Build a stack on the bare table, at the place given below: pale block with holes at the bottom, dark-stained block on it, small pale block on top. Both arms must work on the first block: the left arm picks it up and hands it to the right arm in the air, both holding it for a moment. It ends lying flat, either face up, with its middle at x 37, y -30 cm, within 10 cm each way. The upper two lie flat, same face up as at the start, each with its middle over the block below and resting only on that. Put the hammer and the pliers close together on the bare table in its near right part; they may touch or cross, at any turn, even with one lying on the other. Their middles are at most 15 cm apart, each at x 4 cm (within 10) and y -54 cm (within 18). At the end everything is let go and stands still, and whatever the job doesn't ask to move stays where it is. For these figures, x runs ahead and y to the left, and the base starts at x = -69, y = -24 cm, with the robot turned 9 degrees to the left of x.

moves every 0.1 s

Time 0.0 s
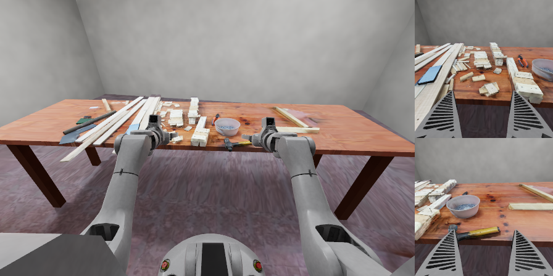C532 R562615441499545589600503499119e550591285 L444612443498544590600502501119e435591286 E500530

R500499500 L500499500 B505500499 E498497
B510499499
B515499498
B519498498
B521498498
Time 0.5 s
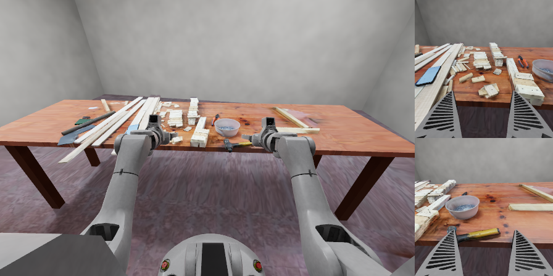C532 R563619439499545589600503500119e551595282 L444616440498544590600502501119e436595283 E500530

B521498498
B522498498
B522497498
B522497498
B522497498
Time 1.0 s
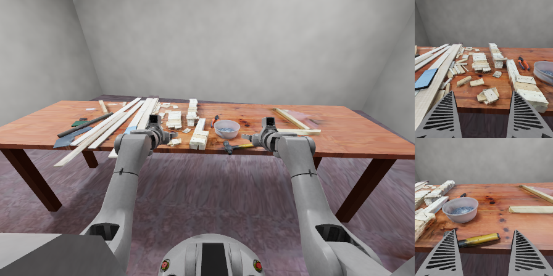C532 R559613447498545589600503501119e549589291 L440610446497544590600502502119e434589290 E500530

B522497499
B522497499
B521497498
B521497498
B521497498
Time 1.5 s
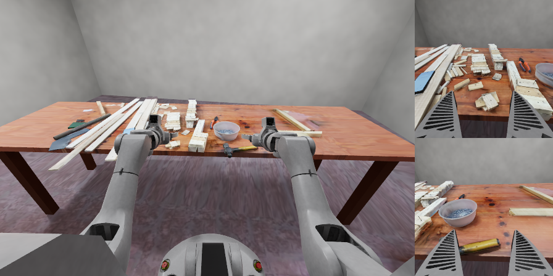C532 R565615440499545589600503500119e553591284 L446612440498544590600502501119e438591284 E500530

B522497498
B522497498
B522497498
B522497498
B522497498
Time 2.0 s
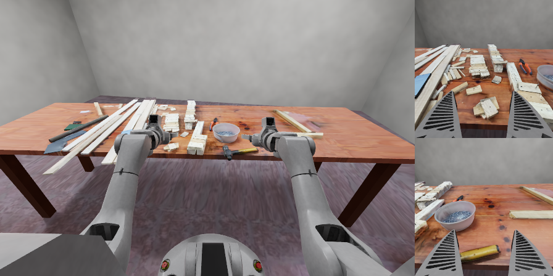C532 R569614440498545589600503501119e559590284 L450611439497544590600502502119e444590283 E500530

B522497499
B522497499
B522497498
B522497498
B522497498
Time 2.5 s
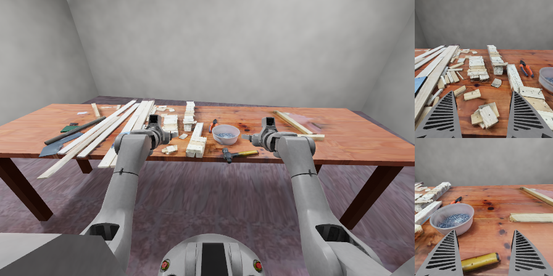C532 R565618442498545589600503500119e555594285 L447616442497544590600502502119e440594285 E500530

B522497498
B522497498
B522497498
B521497498
B521497498
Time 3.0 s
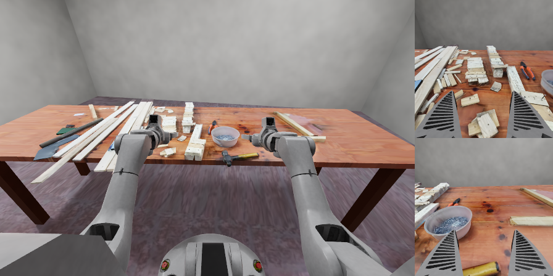C532 R562619441498545589600503500119e551595284 L443616441498544590600502502119e436595284 E500530

B521497499
B522498499
B522498498
B522498498
B522497498
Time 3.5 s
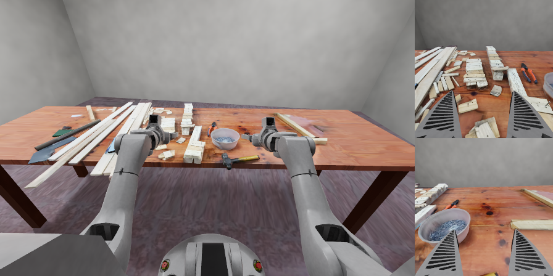C532 R564617442499545589600503500119e552593286 L445614443498544590600502501119e437593286 E500530

B522497498
B522497498
B522497498
B522497498
B522497499
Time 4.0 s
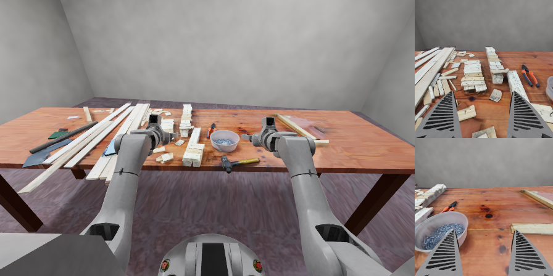C532 R561616439499545589600503500119e549592283 L442614440498544590600502501119e434593283 E500530

B522497499
B522497498
B522497498
B522497498
B522497498
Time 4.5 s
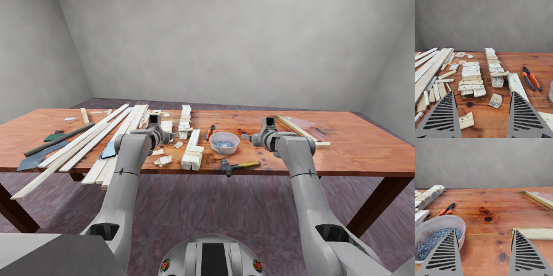C532 R566619438498545589600503500119e555594282 L447616438498544590600502502119e440595281 E500530

B522497498
B521497498
B521497498
B521497498
B522497499
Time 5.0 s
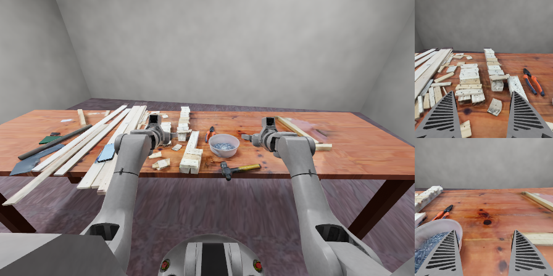C532 R563616443499545589600503500119e552592286 L445614443498544590600502501119e437592286 E500530

B522497499
B522497498
B522497498
B522497498
B522497498
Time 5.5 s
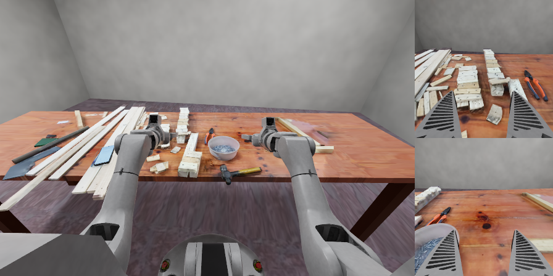C531 R566616449498545589600503501119e557592292 L448613448497544590600502502119e441592291 E500530

B522497498
B522498498
B522498498
B522498498
B522497499
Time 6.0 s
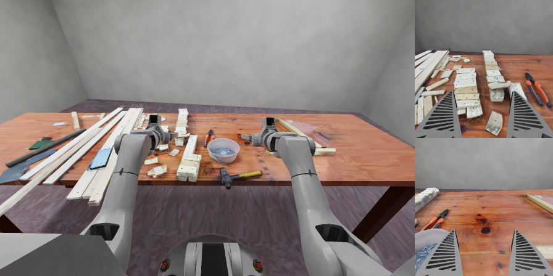C532 R559616444499545589600503500119e548592288 L441613445498544590600502502119e433592288 E500530

B522497499
B522497498
B522497498
B522497498
B522497498
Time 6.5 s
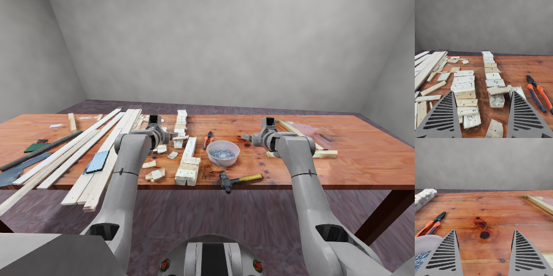C532 R565616442500545589600503499119e552592286 L447613444499544590600502500119e437592287 E500530

B521497498
B521497499
B521497499
B522497498
B522497498
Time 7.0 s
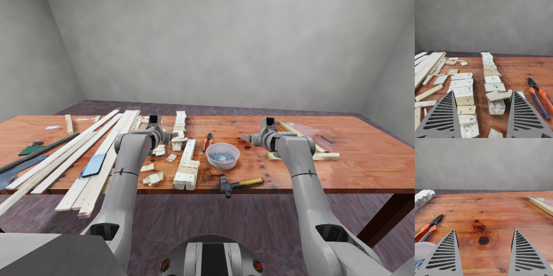C532 R565618442499545589600503500119e554594286 L447616443498544590600502501119e439595286 E500530

B522497498
B522497498
B522497498
B522497498
B522497498
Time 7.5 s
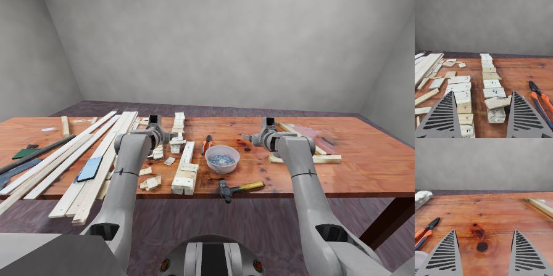C532 R566616442499545589600503500119e555592285 L448613442498544590600502502119e440592285 E500530

B522497499
B522498499
B522498498
B522498498
B522497498
